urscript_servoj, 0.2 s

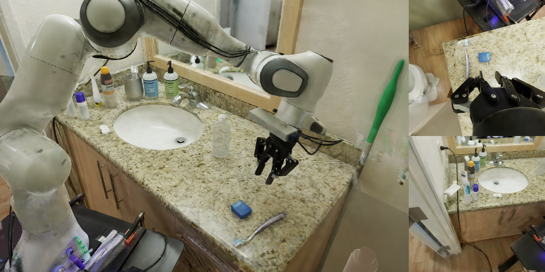R joints -12 39 -50 -94 19 98 -31, 320 -471 98, -34 23 -91, 61 80 -2, 42. Camera -312 -538 650, 77 30 -56, 36 -93 0
servoj([-0.2163, 0.6855, -0.8780, -1.6327, 0.3345, 1.7019, -0.5441])
rq_move(132)

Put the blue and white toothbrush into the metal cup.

servoj([-0.3527, 0.7826, -0.8361, -1.4729, 0.3478, 1.6174, -0.6084])
rq_move(130)
